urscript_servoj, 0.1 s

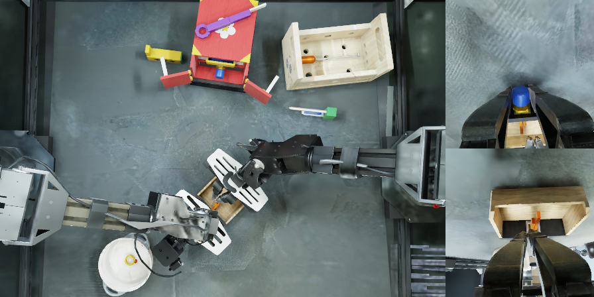R joints -6 21 21 -133 -34 -86, -45 0 42, -37 39 -84, -72 -70 0, 0. L joints -11 28 6 -2 56 126, -92 32 18, -4 3 -100, 72 69 -1, 17. Camera 3 4 952, 7 -2 -100, 0 -100 2
servoj([-0.1010, 0.3652, 0.3709, -2.3151, -0.5890, -1.5066]) # right
rq_move(255) # right
servoj([-0.1849, 0.4972, 0.1069, -0.0419, 0.9734, 2.1953]) # left
rq_move(183) # left

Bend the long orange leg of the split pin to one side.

servoj([-0.1124, 0.3789, 0.3869, -2.2969, -0.5746, -1.5307]) # right
rq_move(255) # left
